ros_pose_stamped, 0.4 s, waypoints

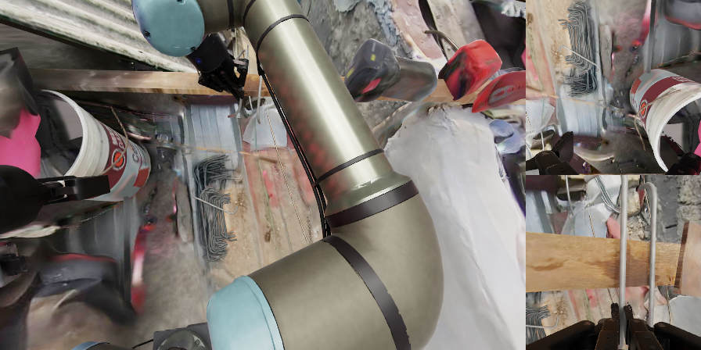R 618 -8 439, -2 -46 -89, -20 -87 45, 7. L 374 278 517, 46 3 -89, -1 100 2, 88. Camera 209 10 887, 38 -10 -92, -12 -99 6
right_pose: {position: {x: 0.6180, y: -0.0077, z: 0.4394}, orientation: {x: 0.967, y: -0.099, z: 0.014, w: 0.234}}
right_gripper: {position: 0.0071}
left_pose: {position: {x: 0.3741, y: 0.2778, z: 0.5172}, orientation: {x: -0.003, y: 0.971, z: 0.013, w: 0.238}}
left_gripper: {position: 0.0876}

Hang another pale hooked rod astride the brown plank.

right_pose: {position: {x: 0.6187, y: -0.0089, z: 0.4324}, orientation: {x: 0.967, y: -0.099, z: 0.014, w: 0.235}}
right_gripper: {position: 0.0000}
